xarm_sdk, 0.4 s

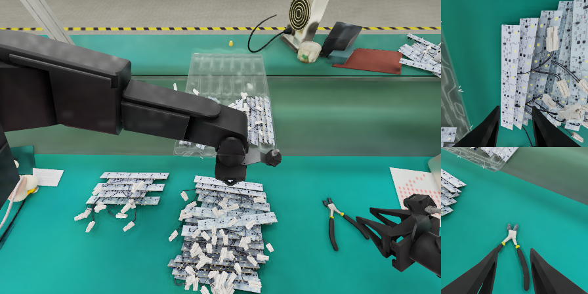R 302 -291 95, 65 33 -68, 46 -89 1, 38. L 404 7 73, -13 -1 -99, -99 7 13, 37. Base. Camera 217 26 544, 50 1 -87, 1 -100 -1
right.set_servo_cartesian([301.5, -291.3, 94.5, 179.1, -47.1, 27.9])
right.set_gripper_position(325)
left.set_servo_cartesian([404.0, 6.8, 73.5, 172.4, -1.2, -94.0])
left.set_gripper_position(314)
base.move(0.0, 0.0, 0.0)

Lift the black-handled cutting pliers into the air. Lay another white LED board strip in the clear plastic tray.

right.set_servo_cartesian([292.4, -322.1, 60.8, 179.6, -46.2, 31.2])
right.set_gripper_position(327)
left.set_servo_cartesian([396.7, 14.1, 39.7, 172.7, -1.1, -96.7])
left.set_gripper_position(323)
